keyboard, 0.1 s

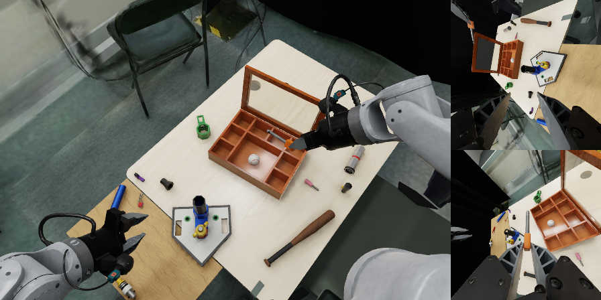R 157 617 343, -62 77 15, 72 48 51, 10. L -183 671 176, 47 68 56, -22 71 -67, 45. Camera 902, 0 88 47, 100 0 0

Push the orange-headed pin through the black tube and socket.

R> a13 f2 s5 k1 j1 x10 L> x1
